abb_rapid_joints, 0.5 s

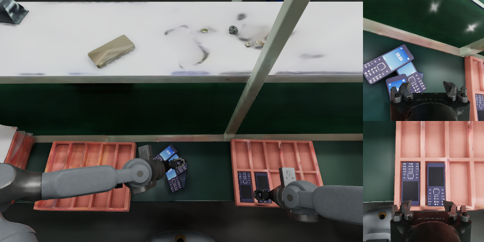R joints -106 -49 20 130 143 -3 20, 299 -336 109, 19 -1 -98, -4 -100 0, 71. L joints -13 -42 84 -115 -144 -6 -35, 436 9 104, 38 -45 -81, 4 -87 50, 74. Camera 155 3 1024, 47 -1 -88, -1 -100 1
T_ROB_R: MoveAbsJ [-105.7,-49.1,20.0,130.1,143.1,-2.8,19.6], vmax, fine, tool0;
T_ROB_R: g_MoveTo 70.5;
T_ROB_L: MoveAbsJ [-13.5,-42.5,84.0,-115.3,-144.1,-6.1,-35.2], vmax, fine, tool0;
T_ROB_L: g_MoveTo 73.7;

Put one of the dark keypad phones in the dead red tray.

T_ROB_R: g_MoveTo 70.6;
T_ROB_L: MoveAbsJ [-1.1,-39.9,75.1,-119.5,-149.1,-13.1,-48.1], vmax, fine, tool0;
T_ROB_L: g_MoveTo 73.4;
